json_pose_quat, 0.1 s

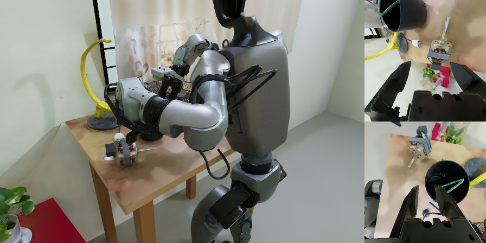R 202 135 134, -5 57 -82, 99 11 2, 31. L 138 297 134, 55 -14 -82, -79 22 -57, 80. Camera -402 533 461, 69 -55 -47, -62 -78 0
{"right": {"position": [0.202, 0.135, 0.134], "rotation": [0.218, -0.634, -0.712, -0.209], "gripper": 0.031}, "left": {"position": [0.138, 0.297, 0.134], "rotation": [0.188, -0.580, 0.758, -0.233], "gripper": 0.080}}

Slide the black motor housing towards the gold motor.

{"right": {"position": [0.204, 0.141, 0.144], "rotation": [0.228, -0.625, -0.712, -0.224], "gripper": 0.030}, "left": {"position": [0.138, 0.303, 0.139], "rotation": [0.193, -0.582, 0.756, -0.231], "gripper": 0.082}}
